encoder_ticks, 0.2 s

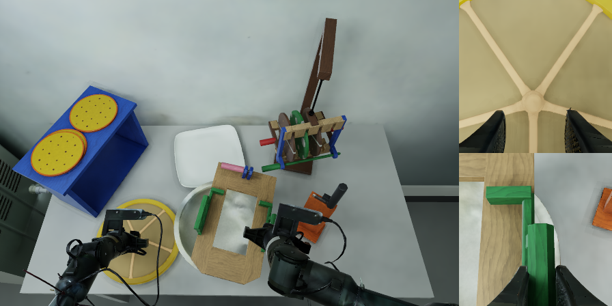R joints 65 75 -61 -35 68 91, 217 -97 222, 57 0 -82, -22 -96 -15, 15. L joints 1 66 -26 -10 28 9, 236 286 88, 43 -2 -90, -4 -100 0, 35. Camera -2 -11 944, 51 2 -86, 0 -100 -2
2783,2901,1357,1649,2822,3085,15,2060,2798,1754,1937,2365,2156,35

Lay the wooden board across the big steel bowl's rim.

2806,2966,1351,1615,2798,3181,0,2060,2798,1754,1937,2365,2156,36
